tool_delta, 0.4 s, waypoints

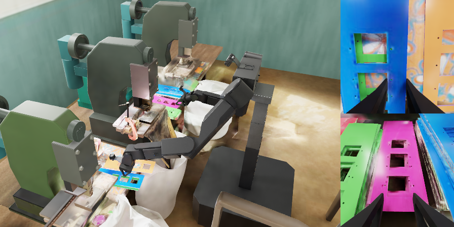R 60 1195 1894, -77 56 32, 39 1 92, 45. L -248 1216 1190, -23 97 6, 23 -1 97, 27. Camera 1246, 0 56 83, 100 0 0

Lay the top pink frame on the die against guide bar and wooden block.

R503507501499500500501 L501501501500500500473
